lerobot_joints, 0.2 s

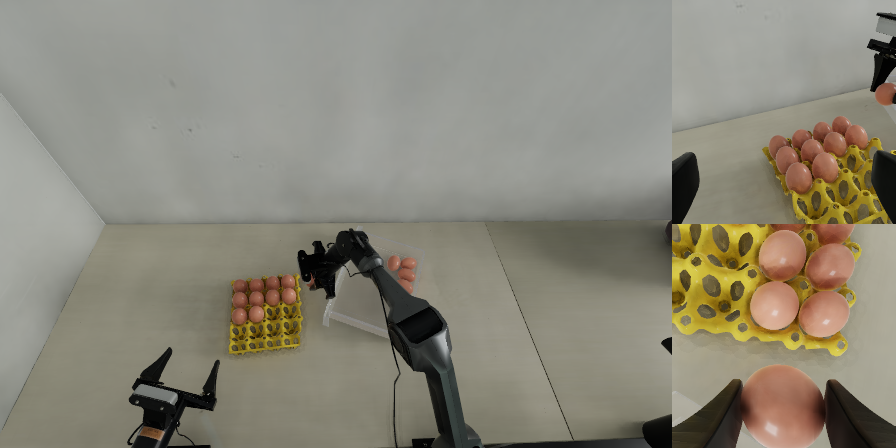R joints 26 129 -114 26 65 -89, 427 3 127, 6 45 -89, 96 23 18, 44. L joints -9 1 0 -21 10 28, 182 254 215, 97 -21 -12, -22 -97 -13, 99. Camera -49 -26 968, 63 -4 -78, -3 -100 3
{"right_j1.pos": 26.0, "right_j2.pos": 128.7, "right_j3.pos": -113.6, "right_j4.pos": 26.3, "right_j5.pos": 65.0, "right_j6.pos": -88.5, "right_grip.pos": 45, "left_j1.pos": -9.1, "left_j2.pos": 1.1, "left_j3.pos": 0.4, "left_j4.pos": -20.9, "left_j5.pos": 10.3, "left_j6.pos": 28.1, "left_grip.pos": 100}

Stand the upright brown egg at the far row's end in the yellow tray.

{"right_j1.pos": 27.9, "right_j2.pos": 128.3, "right_j3.pos": -109.1, "right_j4.pos": 38.9, "right_j5.pos": 62.5, "right_j6.pos": -86.8, "right_grip.pos": 40, "left_j1.pos": -9.1, "left_j2.pos": 1.1, "left_j3.pos": 0.4, "left_j4.pos": -20.9, "left_j5.pos": 10.3, "left_j6.pos": 28.1, "left_grip.pos": 100}
